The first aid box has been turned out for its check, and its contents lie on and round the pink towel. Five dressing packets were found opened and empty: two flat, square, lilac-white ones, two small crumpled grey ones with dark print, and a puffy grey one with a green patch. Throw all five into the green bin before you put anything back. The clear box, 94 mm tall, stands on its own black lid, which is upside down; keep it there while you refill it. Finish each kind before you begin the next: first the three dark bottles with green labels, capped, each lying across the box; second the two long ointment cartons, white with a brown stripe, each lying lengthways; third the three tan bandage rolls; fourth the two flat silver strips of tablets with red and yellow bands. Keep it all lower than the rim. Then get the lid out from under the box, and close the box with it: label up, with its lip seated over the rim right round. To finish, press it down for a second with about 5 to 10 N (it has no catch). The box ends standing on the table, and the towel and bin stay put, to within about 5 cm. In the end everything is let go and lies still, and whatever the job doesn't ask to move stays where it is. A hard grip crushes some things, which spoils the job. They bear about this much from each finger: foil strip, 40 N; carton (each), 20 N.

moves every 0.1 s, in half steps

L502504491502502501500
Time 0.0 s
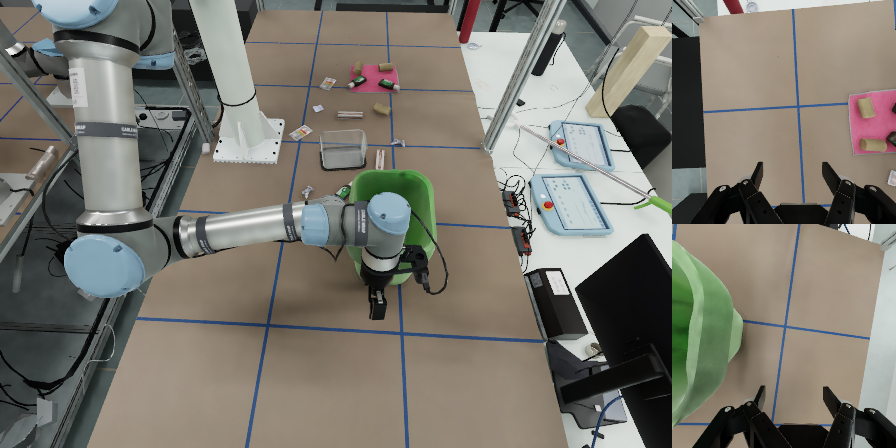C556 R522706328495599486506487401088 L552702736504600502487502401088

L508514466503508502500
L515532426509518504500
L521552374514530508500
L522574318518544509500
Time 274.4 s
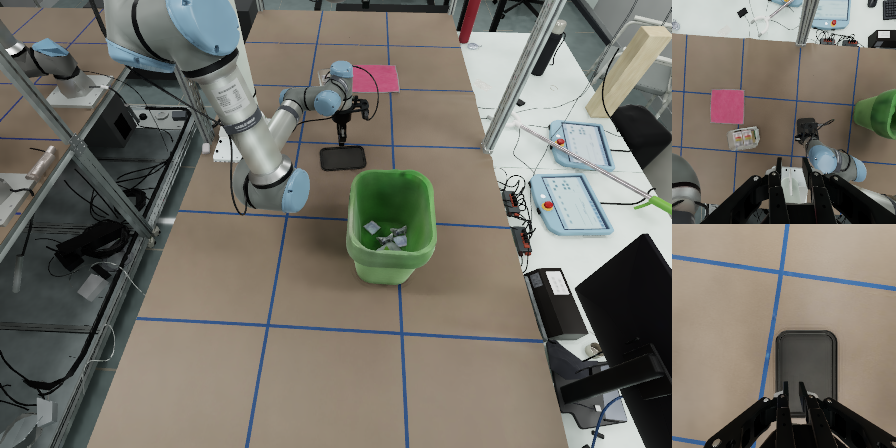C556 R508747516500600500508500400020 L527630541500600500501500400035

R497512568
R497506538
R499502519
R500502510
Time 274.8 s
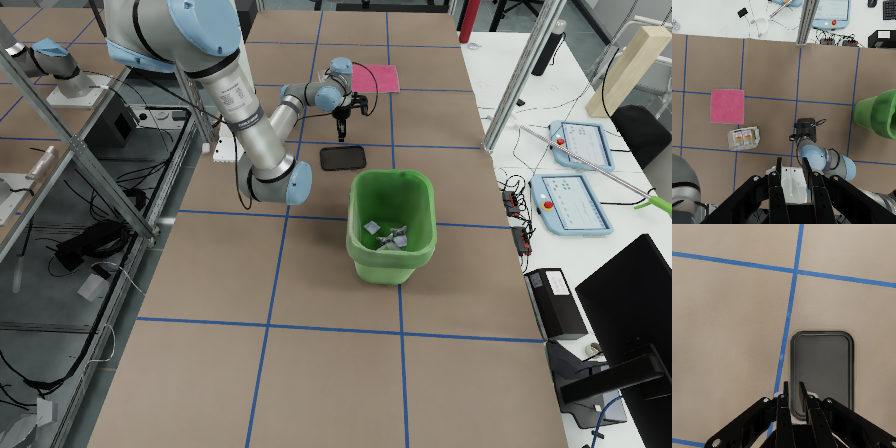C556 R507748522500600500508500400020 L527630541500600500501500400035

R500500507
hold
hold
hold
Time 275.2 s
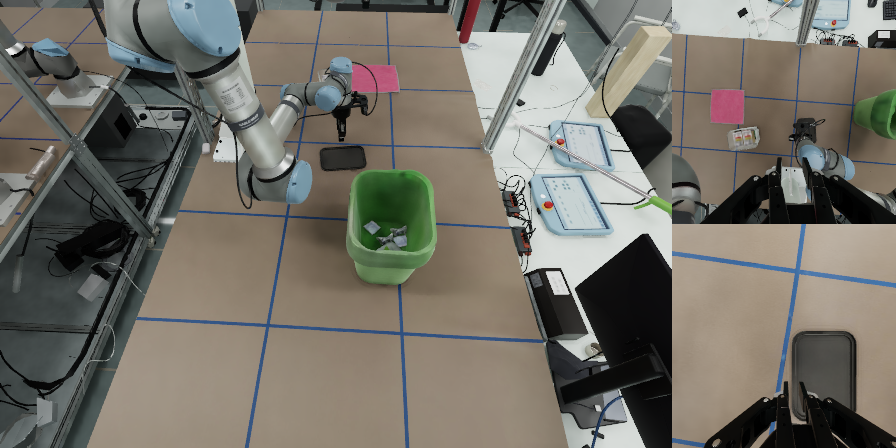C556 R507748522500600500508500400020 L527630541500600500501500400035

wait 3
R500512497
R500524497
R501536496
R499546494500502500500
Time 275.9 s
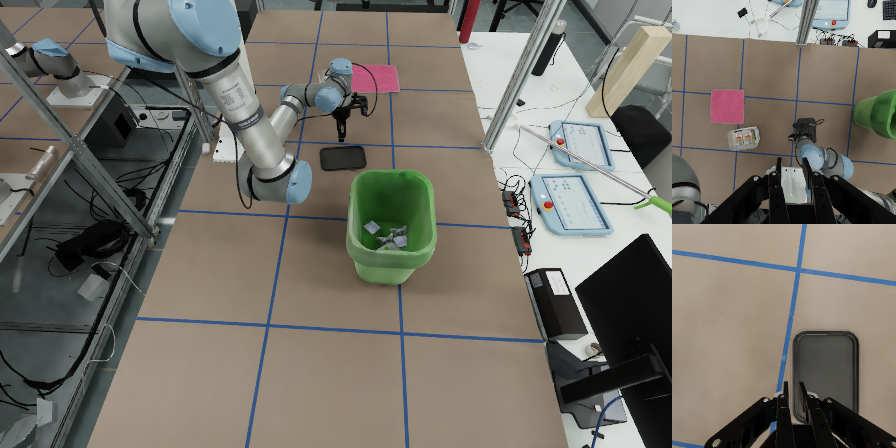C556 R507750523500600500508500400020 L527630541500600500501500400035

R499550494
R499544494500504500500
R499538494
R499534494
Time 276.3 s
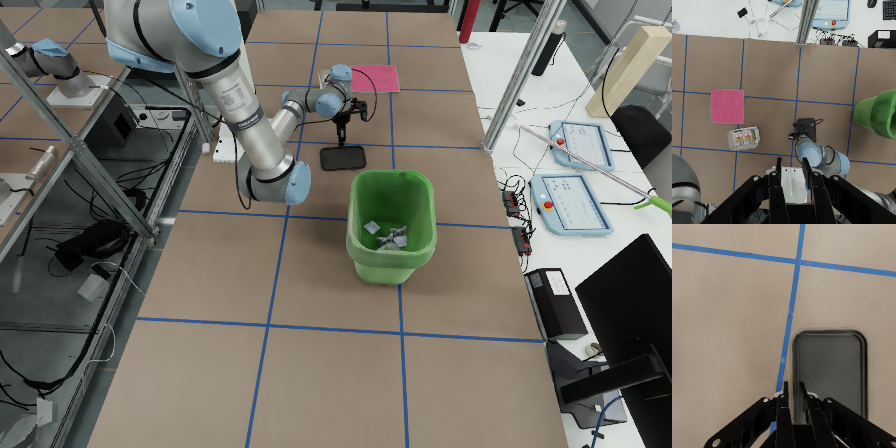C556 R507755522500600501507501400020 L527630541500600500501500400035

R500528497
R500524497
R500518497
R500514497
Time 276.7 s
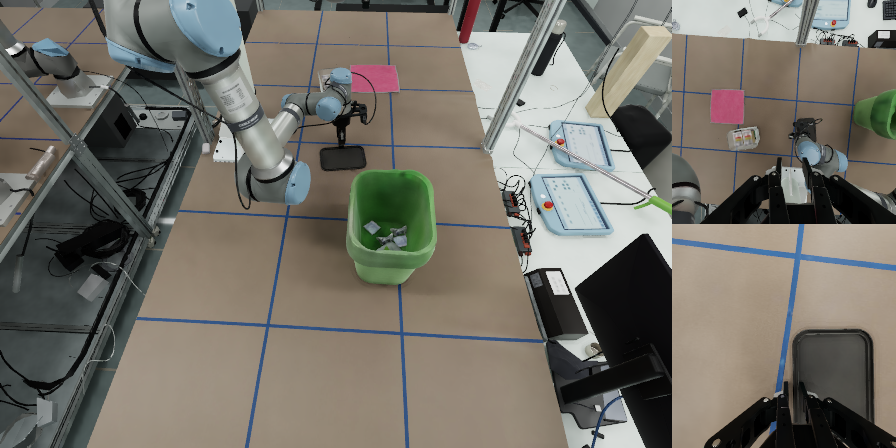C556 R507758522500600500506500400020 L527630541500600500501500400035

R500512497
R500510497
R500508497500500500480
R500506497500498500480
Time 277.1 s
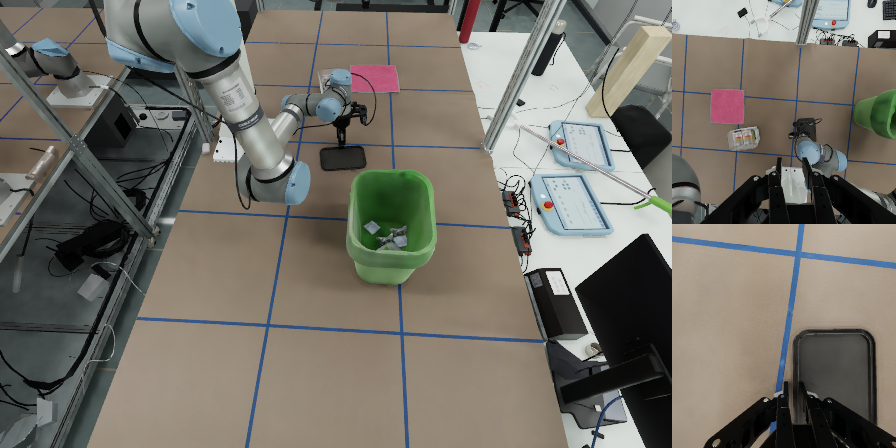C556 R507759522500600501506501400020 L527630541500600500501500400035

R500504497500498500480
R500504497
R500502497499496502492
R500502497
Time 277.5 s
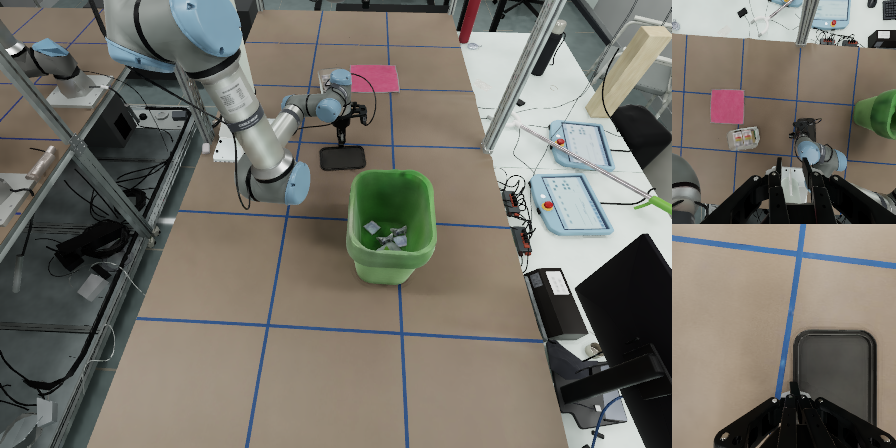C556 R507759522500600501507501400002 L527630541500600500501500400035

R498490496
R498478496
R501466496
R501456498
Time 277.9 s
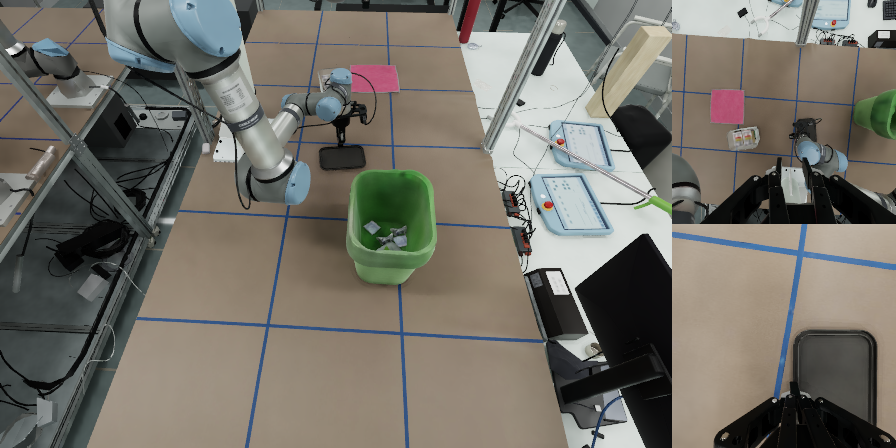C556 R507757522499600500508500400002 L527630541500600500501500400035

R503450500
R503448500
R503446500
R504450501
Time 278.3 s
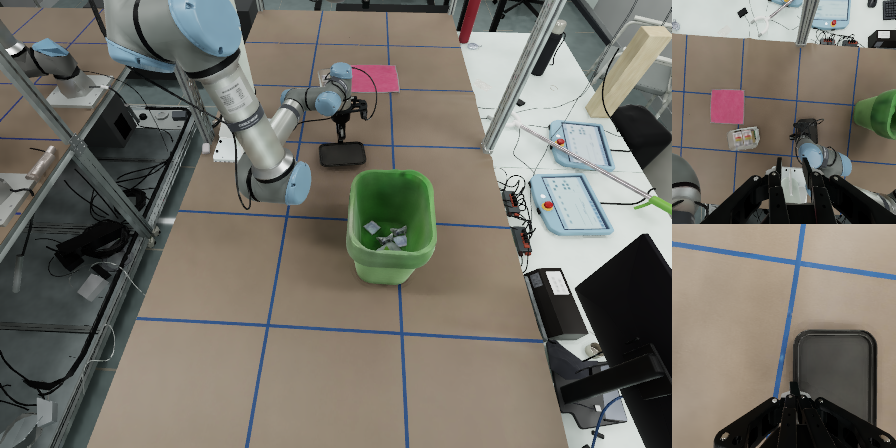C556 R507752522499600500508500400002 L527630541500600500501500400035

R503462502
R503472502
R503482502
R503488502
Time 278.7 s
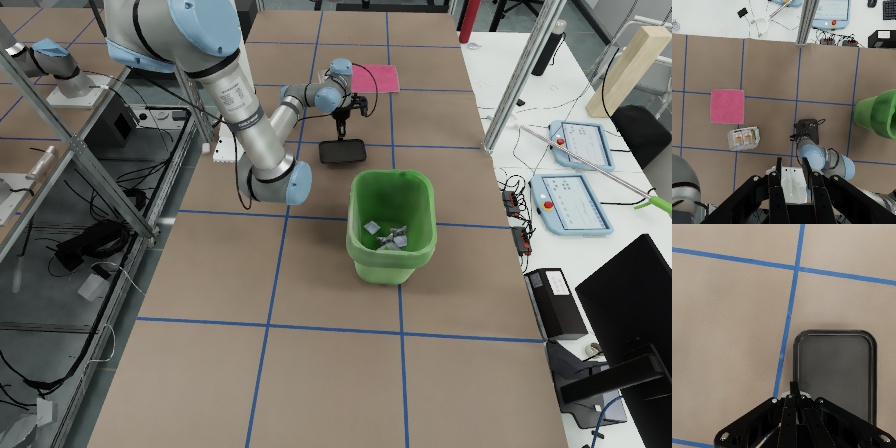C556 R507749521499600500508500400002 L527630541500600500501500400035

R503490502
R503492502
R503494502
R503496502
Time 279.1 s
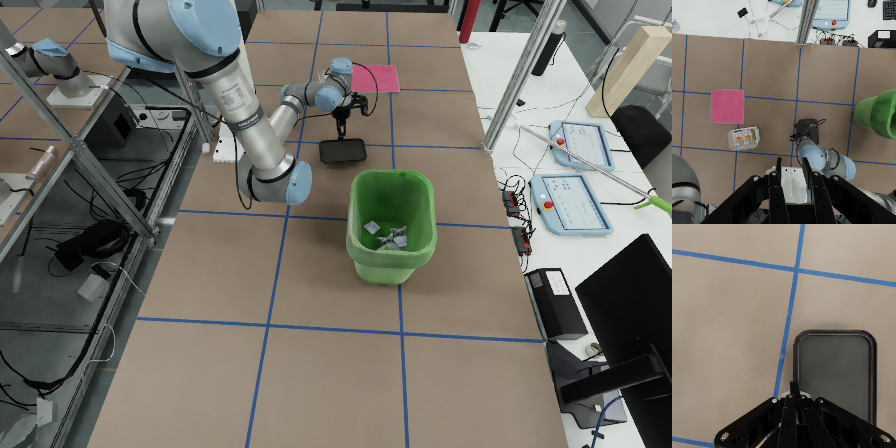C556 R507748522499600500508500400002 L527630541500600500501500400035

hold
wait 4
R500500503501500498499
R504498511504496498499
R512492521511494496499
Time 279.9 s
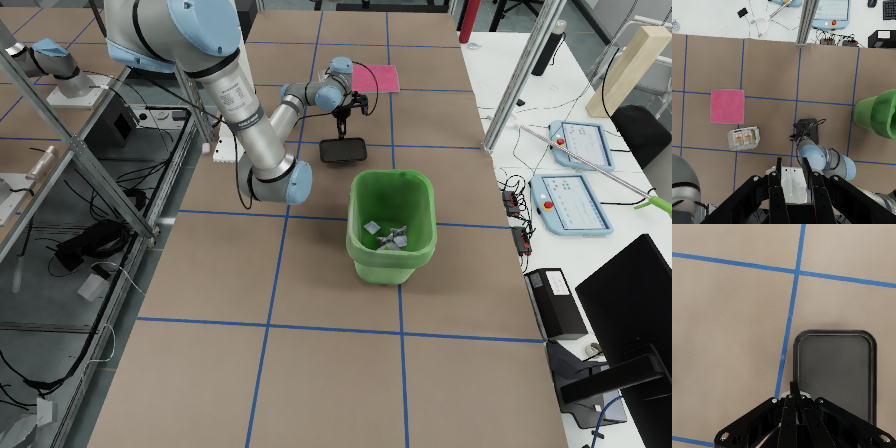C556 R508747522500600501508501400002 L527630541500600500501500400035

R519486534518488493499
R527476547524484491499
R535468561532480487499
R542456571539474484499
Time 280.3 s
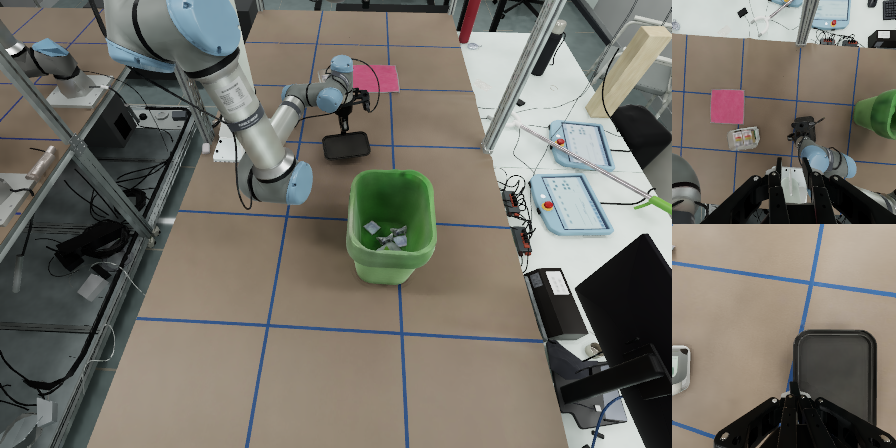C556 R511745528503599511514510402002 L527630541500600500501500400035

R548444580544470480499
R550430587549466477499
R551414590553462472499
R550398591558458468499
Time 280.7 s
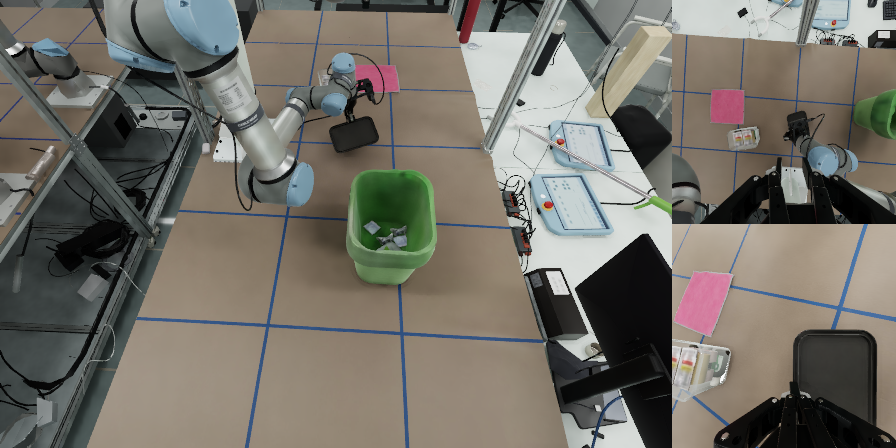C556 R517736539509595531529527408002 L527630541500600500501500400035

R545384588562456463499
R539368581562452459499
R534356572563452455499
R525344561564450450499
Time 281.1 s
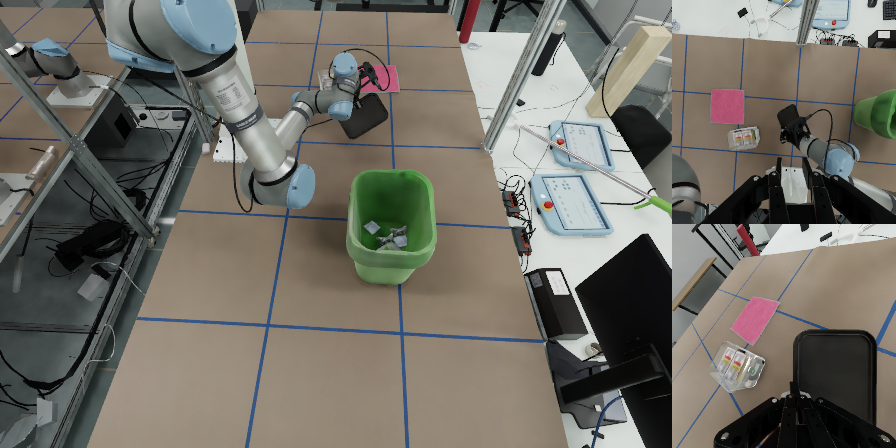C556 R522721550515581557551543425002 L527630541500600500501500400035

R516336549564450447499
R507332535563450445499
R496330519563452442499
R486330505561452441499
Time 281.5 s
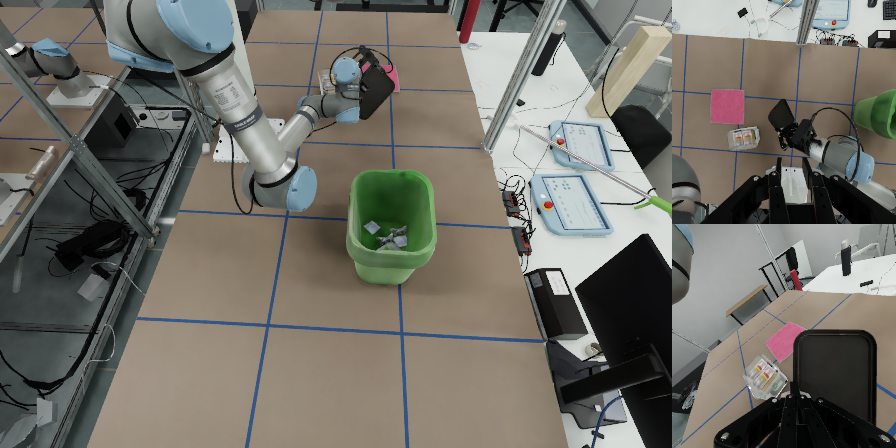C556 R523701555517559579574546451002 L527630541500600500501500400035

R477334491559456439499
R468340476558458438499
R462350464557460440499
R456362455553464442499
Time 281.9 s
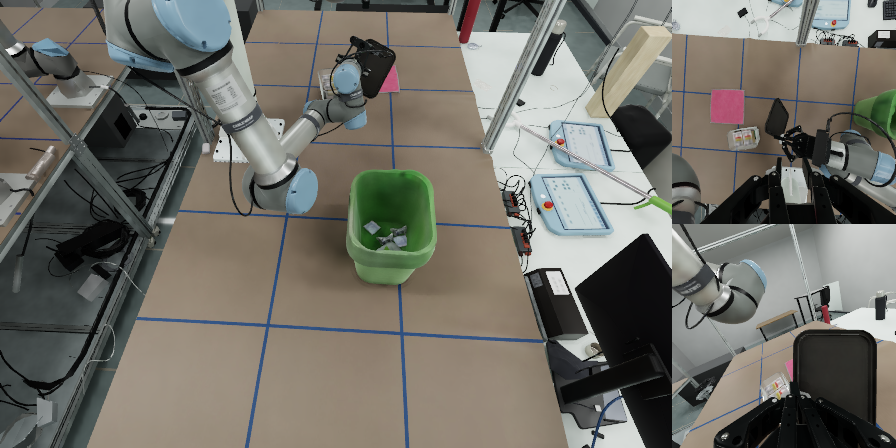C556 R520681554512533593591534476002 L527630541500600500501500400035

R454376448549466444499
R454390444544470448499
R456404442540474452499
R459420445535478456499
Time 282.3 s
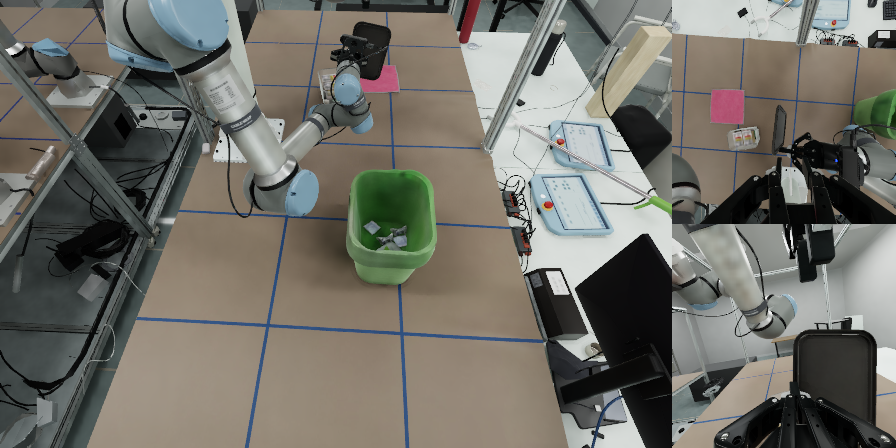C556 R515666548505513599599516493002 L527630541500600500501500400035

R464436451530482463499
R469452457524486471499
R478468469515490479499
R487480478509494487499
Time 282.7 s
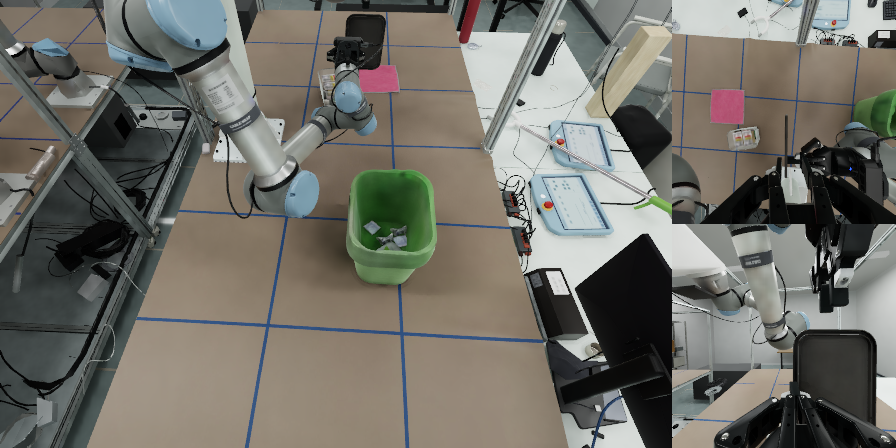C556 R511660543499501600600503501002 L527630541500600500501500400035

R492490487506496492499
R496496492
R499500494
hold
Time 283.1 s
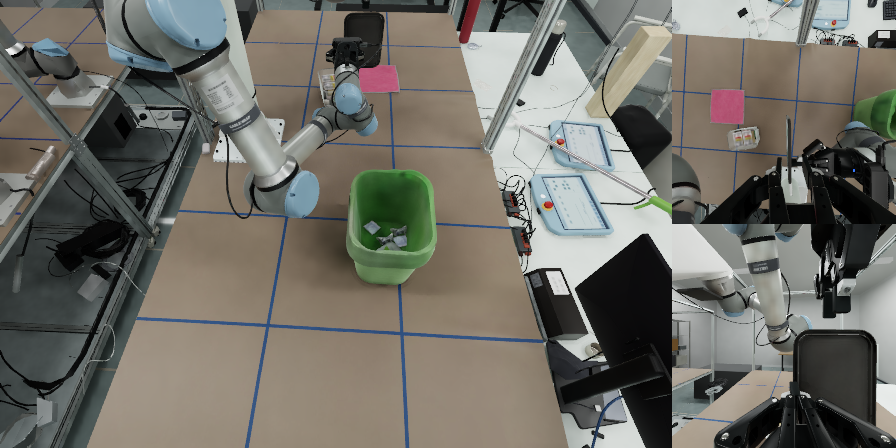C556 R510659542498500600600500502002 L527630541500600500501500400035

hold
hold
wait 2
L500506500
L500514500
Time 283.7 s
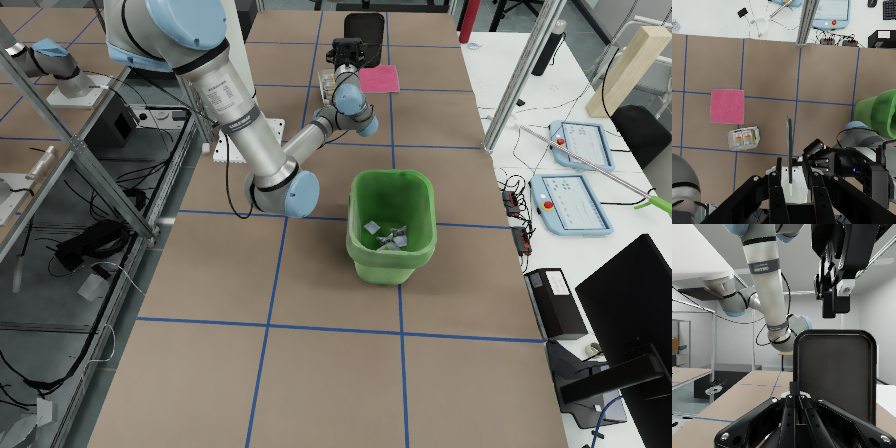C556 R510659541498499600600500502002 L527630541500600500501500400035

L500520500
L500524500
L500524500
L500522500
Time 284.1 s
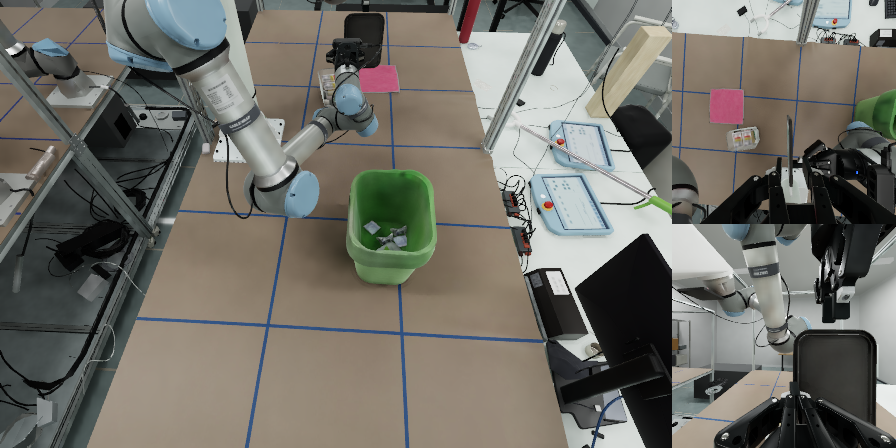C556 R510659541498500600600500502002 L527632541500600500501500400035

L500520500
L500518500500502500500
L500516500
L500516500
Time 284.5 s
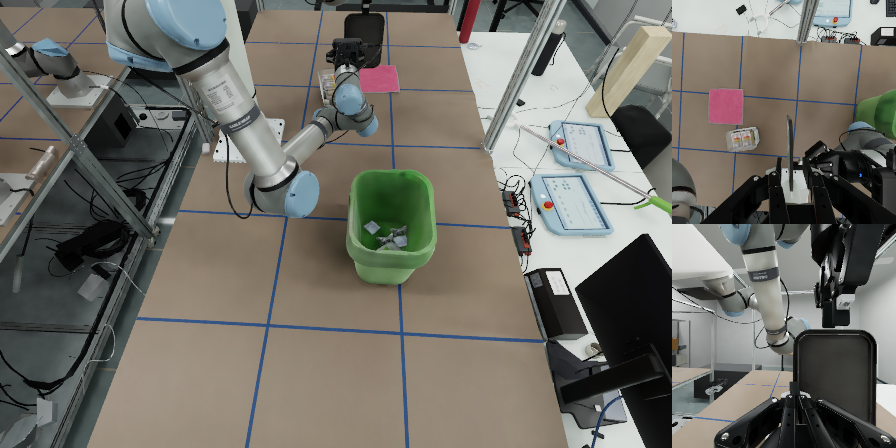C556 R510659541498500600600500502002 L527635541500600500501500400035

L500514500
L500512500
L500512500
L500510500
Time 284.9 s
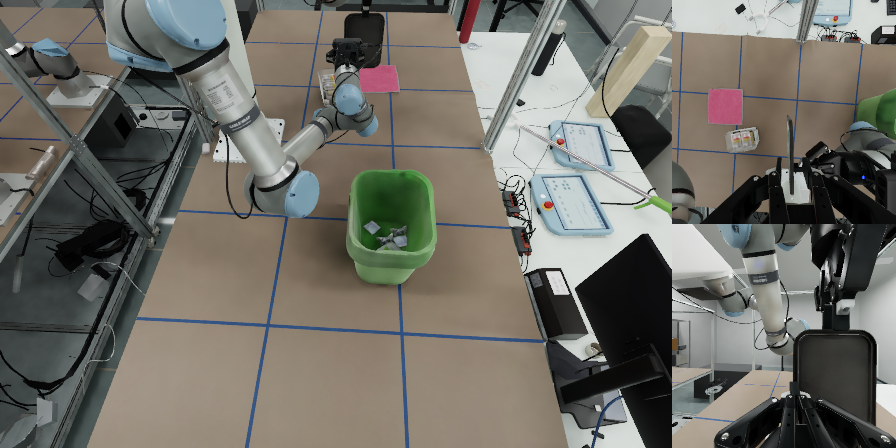C556 R510659541498500600600500502002 L527636541500600500501500400035

L500508500
L500508500
L500508500
L498508499
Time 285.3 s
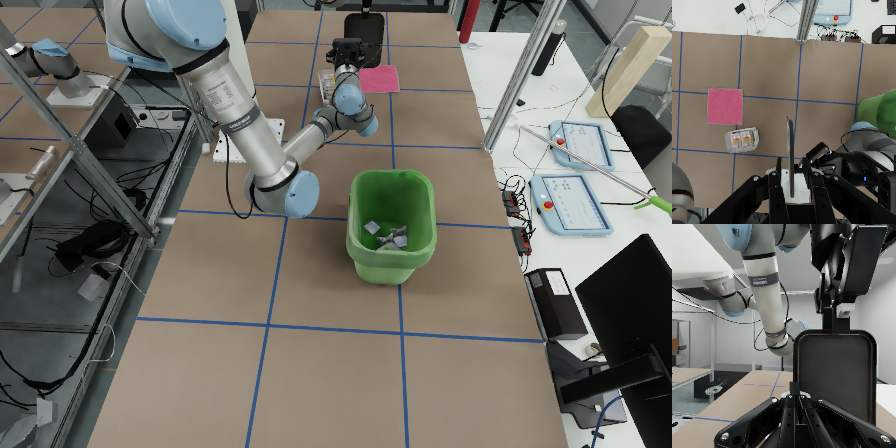C556 R510659541498500600600500502002 L527637541500600500501500400035

L498508499
L498508499
L500506500
L500506500
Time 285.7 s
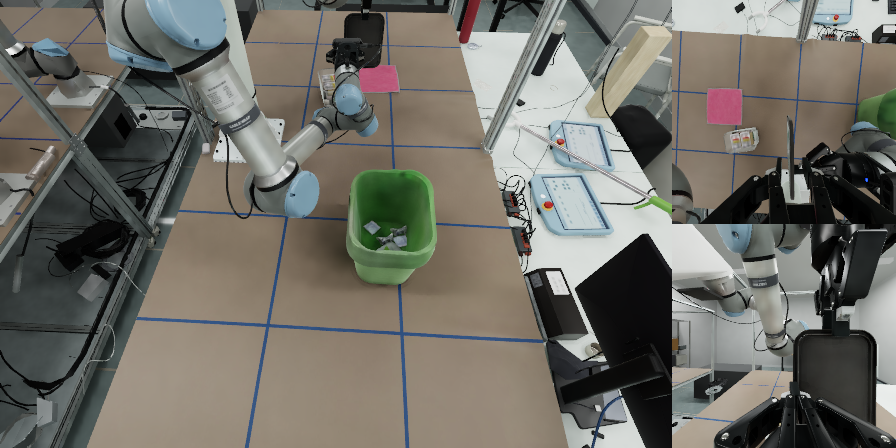C556 R510659541498499600600500502002 L527638541500600500501500400035

L500506500
L500504500501500498466
L500504500501500498466
L500502500501500498466
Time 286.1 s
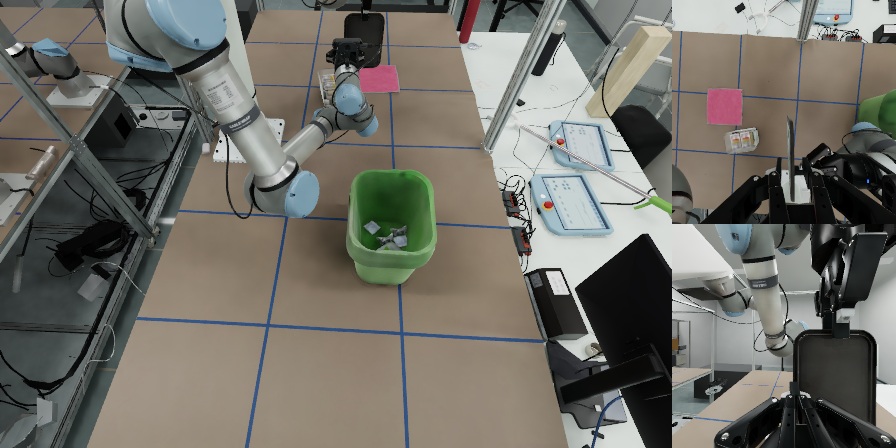C556 R510659541498499600600500502002 L527639541500600501501501400030

hold
L500500500500498500475
L500500500500496500489
R500500500500500500540 L500498500500498500494
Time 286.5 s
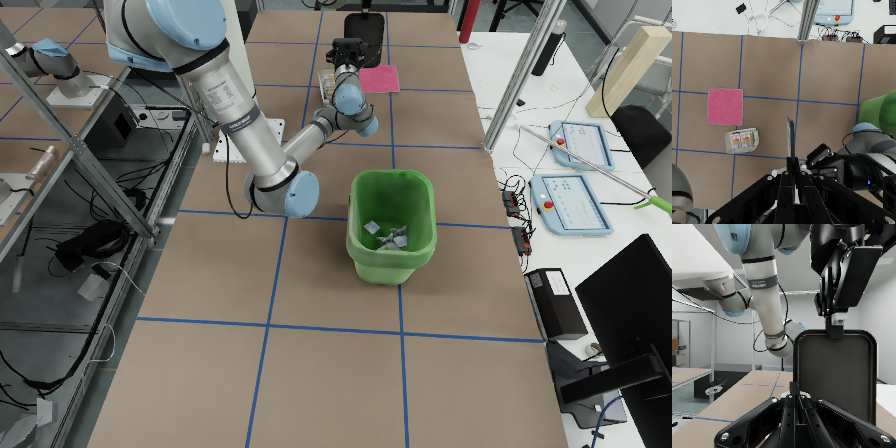C556 R510659541498499600600500502002 L527639541501600501501501400006

R500500500500500500540 L500498500500498500494
R498500499500500500540 L500498500500498500494
R500500497500500500540
R500500497500500500540
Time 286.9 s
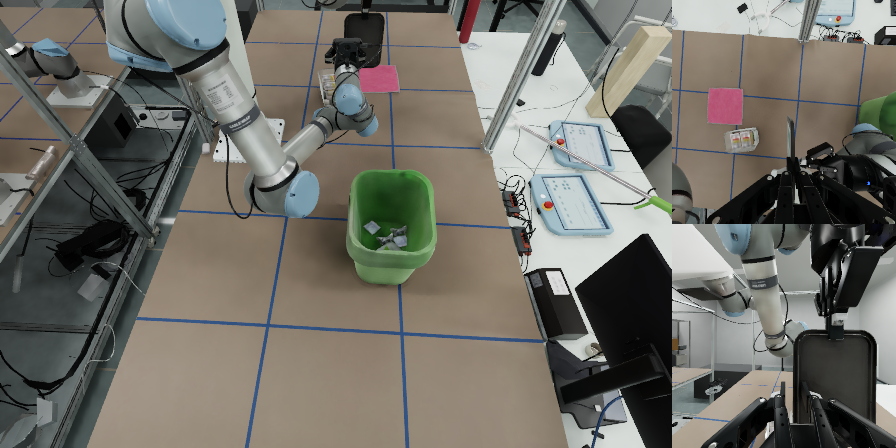C556 R510659541498499600600500502035 L527639541501600501502501400006

R500500497500500500540
R501500498500500500540 L501500498
R500500500500500500540 L500500497
R500500500500500500538 L501500498
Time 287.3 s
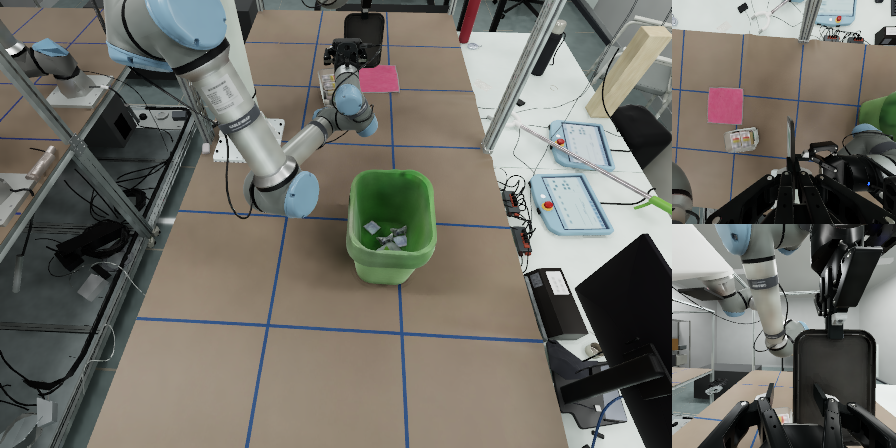C556 R510659541498499600600500502071 L527639541501600501502501400006

R507502463500500500524
R520504375500500500510
R527504261502500501507
R525502277
